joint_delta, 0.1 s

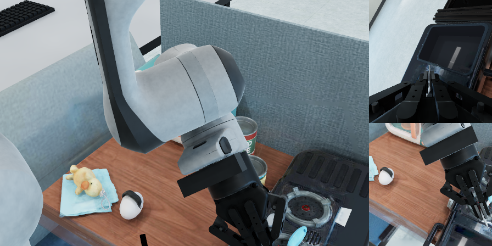R joints -10 9 -7 -155 -71 128 164, 274 -230 81, -29 -71 -65, -43 70 -57, 3. Camera -112 -348 613, 66 45 -60, 57 -82 0

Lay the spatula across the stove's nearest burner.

R499502499502498502500499
